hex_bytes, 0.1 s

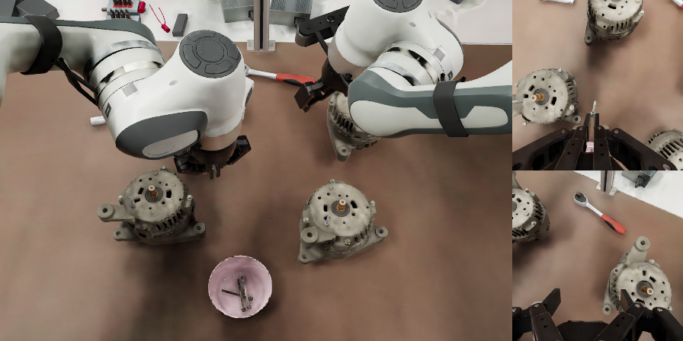R 135 719 622, -13 95 29, 90 -1 44, 88. L -80 720 456, -8 98 18, 93 0 37, 8. Camera 911, 0 84 54, 100 0 0

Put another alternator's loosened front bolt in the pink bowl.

8D79158797FF7E680C00369B7E68047E386C858FFF
